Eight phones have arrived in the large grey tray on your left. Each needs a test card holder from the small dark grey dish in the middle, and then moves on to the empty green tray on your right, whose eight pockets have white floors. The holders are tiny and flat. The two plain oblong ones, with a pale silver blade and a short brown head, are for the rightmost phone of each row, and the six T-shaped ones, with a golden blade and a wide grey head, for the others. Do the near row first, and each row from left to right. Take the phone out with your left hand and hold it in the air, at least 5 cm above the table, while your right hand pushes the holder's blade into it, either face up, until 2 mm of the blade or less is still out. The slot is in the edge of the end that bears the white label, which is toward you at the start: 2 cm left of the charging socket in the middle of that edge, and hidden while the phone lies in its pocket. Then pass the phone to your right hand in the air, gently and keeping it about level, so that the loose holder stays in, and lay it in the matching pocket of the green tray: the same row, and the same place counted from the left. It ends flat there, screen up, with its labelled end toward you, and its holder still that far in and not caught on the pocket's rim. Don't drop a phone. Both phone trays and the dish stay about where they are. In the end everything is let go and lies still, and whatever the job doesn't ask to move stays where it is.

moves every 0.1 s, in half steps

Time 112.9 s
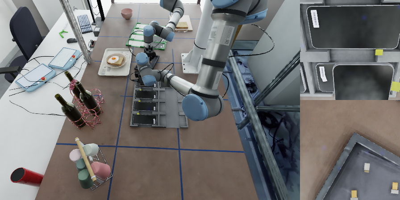C555 R497745527499600500402499483018 L491732465503594535400501505076

R501532506
R502526504
R504518502
R504512502
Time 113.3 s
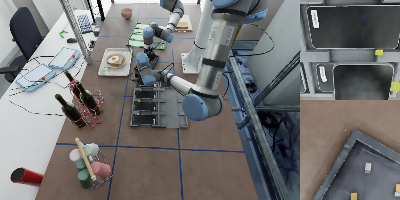C555 R496748528499600500402499482018 L491732465503594535400501505076

R504508502
R502504502
R502502502
hold
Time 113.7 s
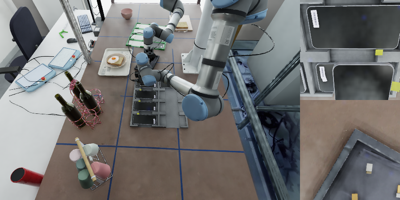C555 R497749528499600500402499482018 L491732465503594535400501505076

hold
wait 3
R500500500500500502493
R500500500500500502493
R500500500500500502493
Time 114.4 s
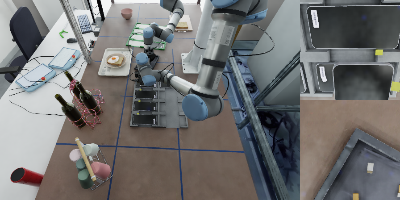C555 R497749528500600499402500482018 L491732465503594535400501505076

hold
hold
hold
hold
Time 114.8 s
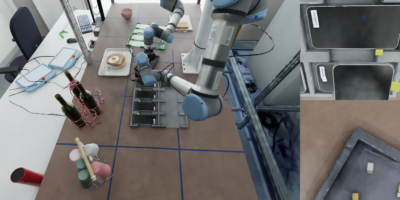C555 R497749528499600500402499482012 L491732465503594535400501505076

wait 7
R500490498
R500480498
R499454490500502498500
R498432480500504498500
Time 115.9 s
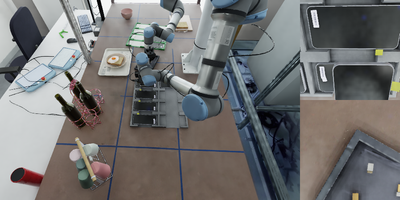C555 R497747528499600500402499482012 L491732465503594535400501505076

R499418444500514498500
R497410408500522498500
R501412379500530498500
R501416361500534496500
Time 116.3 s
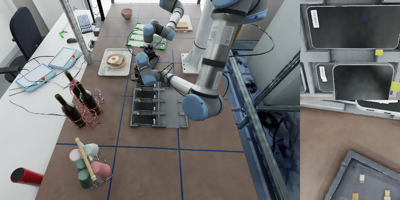C555 R497737518499600500401499490012 L491732465503594535400501505076

R504432369500532496500
R503442379500528496500
R503458405500520498500
R501472428500512498500
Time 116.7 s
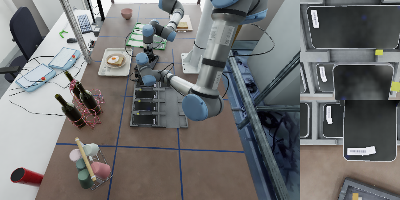C555 R497730504500600500400500502012 L491732465503594535400501505076

R501484450500506498500
R501492464
R499494472
R498496476
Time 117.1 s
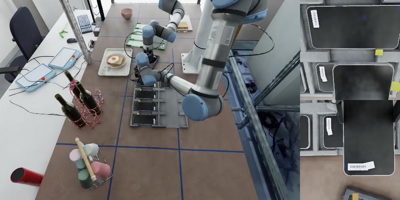C555 R498729499501600500400501504012 L491732465503594535400501505076

R498496482
R499498486
R499498492
R499498494
